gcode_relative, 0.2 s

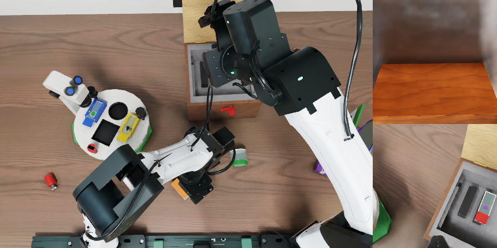R 367 -19 374, 61 38 -70, 47 -88 -7, 0. L 167 49 30, -17 20 -96, -75 -66 -1, 84. Camera 19 23 914, 35 2 -94, 0 -100 -2

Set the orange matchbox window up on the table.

T2 G91 G1 X5.6 Y-6.8 Z1.4 A-0.9 B-1.0 C0.0 S84.4
